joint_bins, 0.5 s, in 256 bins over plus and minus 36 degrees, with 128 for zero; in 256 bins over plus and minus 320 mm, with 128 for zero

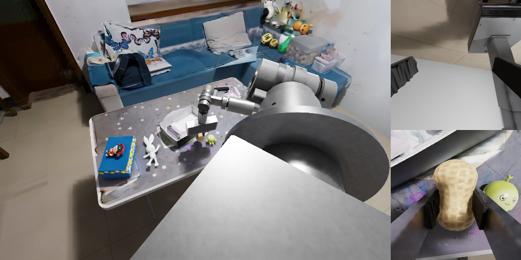R joints 97 -32 -98 -93 41 89 60, 453 -626 61, 16 -13 -98, -60 -80 1, 32. L joints 9 77 -138 13 42 119 -16, 542 450 161, -73 0 -68, 0 -100 0, 96. Torso joints 144. Base. Head -52 48. Camera 40 -49 918, 41 -53 -75, -80 -60 -1

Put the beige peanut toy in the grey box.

137 140 140 105 142 158 133 0 128 128 128 128 128 128 128 255 128 128 128 128 128 128
